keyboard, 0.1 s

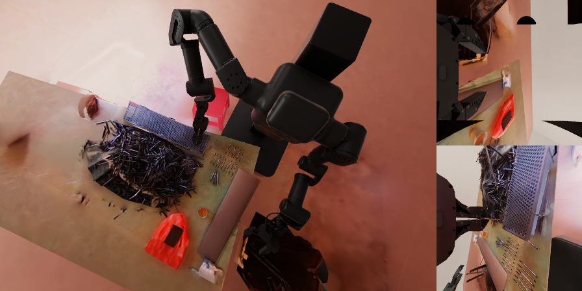R -128 993 197, -24 71 -66, 97 10 -24, 3. L 180 1032 -390, -54 54 -65, -78 -3 62, 108. Camera 1186, 0 98 18, 100 0 0

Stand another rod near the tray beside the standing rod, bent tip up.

R> a1 f1 s1 k1 x2
